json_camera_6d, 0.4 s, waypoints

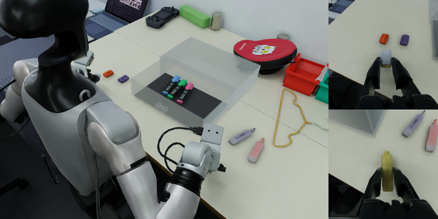R 121 139 756, 17 17 97, 96 21 -21, 23. L -257 -116 997, 28 -6 96, 93 28 -25, 22. Camera 667, 0 -71 -70
{"right": {"position": [0.121, 0.139, 0.756], "rotation": [0.236, -0.963, 0.128, 0.956, 0.207, -0.207], "gripper": 0.023}, "left": {"position": [-0.257, -0.116, 0.997], "rotation": [0.253, -0.959, -0.130, 0.926, 0.279, -0.253], "gripper": 0.022}}

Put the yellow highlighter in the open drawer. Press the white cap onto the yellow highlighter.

{"right": {"position": [0.100, 0.087, 0.748], "rotation": [-0.025, -0.992, 0.123, 0.999, -0.020, 0.042], "gripper": 0.006}, "left": {"position": [-0.216, -0.118, 0.953], "rotation": [0.484, -0.837, -0.254, 0.635, 0.536, -0.556], "gripper": 0.007}}
